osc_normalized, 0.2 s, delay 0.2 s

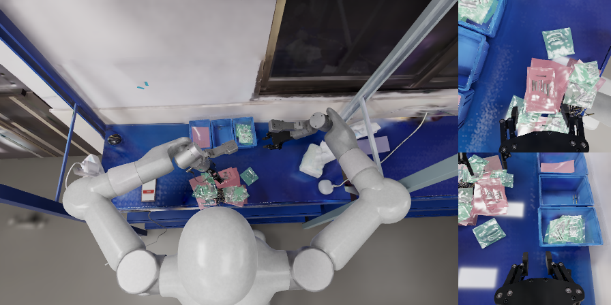R 489 -186 112, 2 71 -71, 99 7 10, 28. L 371 29 84, 6 -33 -94, -89 -45 10, 71. Camera 37 -11 1163, 36 -1 -93, -3 -100 0

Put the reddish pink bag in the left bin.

[0.000, 0.000, 0.000, 0.000, 0.000, 0.000, 0.22, 0.004, -0.046, -0.026, 0.016, 0.029, -0.031, -1.00]
